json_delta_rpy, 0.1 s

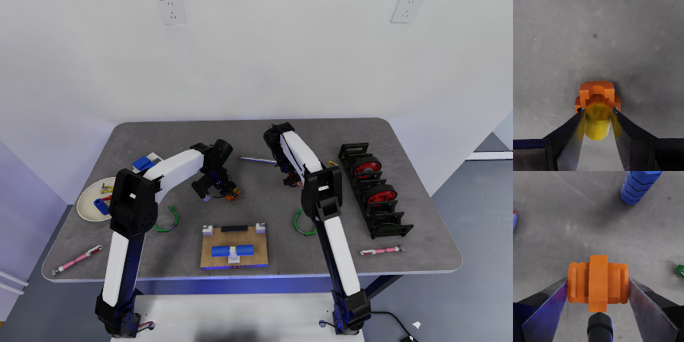R 464 -198 64, 4 -33 -94, -100 -10 0, 55. L 422 45 56, 15 -20 -97, 80 60 0, 26. Camera -126 -53 815, 64 -1 -76, -1 -100 0

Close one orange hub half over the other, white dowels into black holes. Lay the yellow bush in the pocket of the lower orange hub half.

{"right": {"grip": 0.16}, "left": {"position": {"x": 0.0, "y": -0.4, "z": 0.0}, "grip": 0.00}}
